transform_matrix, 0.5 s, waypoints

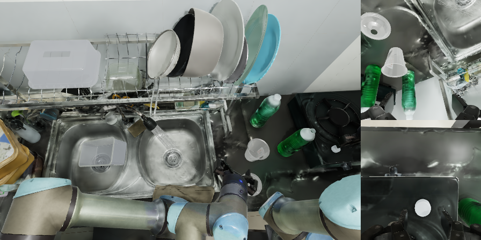R 358 -523 198, 0 0 -100, 0 100 0, 54. L 285 -5 292, 65 -37 -66, 56 82 10, 87. Camera 111 240 1030, 44 -8 -89, -8 -100 4
right matrix: -1.000 0.001 0.000 0.358 0.001 1.000 0.000 -0.523 0.000 0.000 -1.000 0.198; gripper: 0.054
left matrix: -0.509 0.561 0.653 0.285 0.436 0.822 -0.366 -0.005 -0.742 0.098 -0.663 0.292; gripper: 0.087

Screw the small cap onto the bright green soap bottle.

right matrix: -1.000 0.000 -0.003 0.359 0.000 1.000 0.005 -0.523 0.003 0.005 -1.000 0.172; gripper: 0.048
